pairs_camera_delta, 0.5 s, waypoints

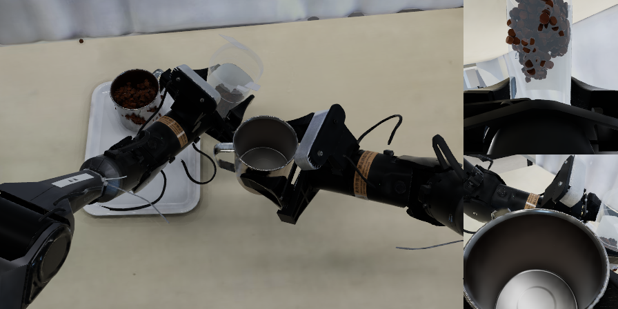R 43 0 730, -82 -16 55, 44 -78 44, 79. L -2 -108 880, 61 -56 56, -73 -67 12, 68. Camera 836, -1 -47 -88

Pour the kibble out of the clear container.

R: position x=-3 y=-19 z=+59 rotation rx=+0.4 ry=+2.8 rz=+3.5 grip=-41 | L: position x=-15 y=-33 z=-28 rotation rx=+18.8 ry=-9.5 rz=+15.7 grip=-41
